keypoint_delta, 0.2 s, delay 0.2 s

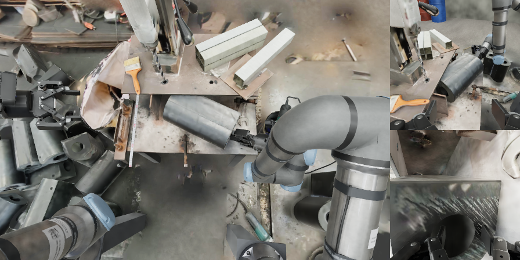R 112 834 243, -86 37 36, 34 93 -15, 56. L -371 527 253, 84 50 19, 22 1 -98, 82. Camera 893, -5 95 31, 100 5 0

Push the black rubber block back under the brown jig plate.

R504495498498497500502505499 L500500500499500504501500495
